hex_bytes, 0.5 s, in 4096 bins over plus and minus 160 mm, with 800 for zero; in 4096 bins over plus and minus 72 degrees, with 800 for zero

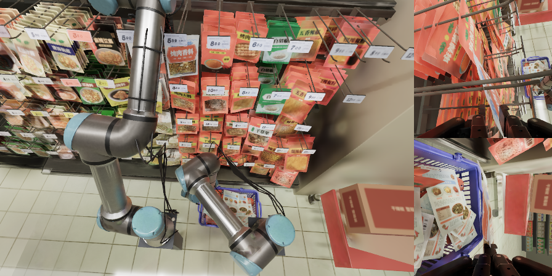R 148 1511 363, 88 43 -19, 42 -90 -9, 2. L -135 465 761, 40 90 17, -10 23 -97, 22. Camera 1941, 2 85 53, 100 -2 0

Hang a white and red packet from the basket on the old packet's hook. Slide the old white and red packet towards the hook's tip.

83B84F6D485B7F080AFEA8437F575482B7FD812C16
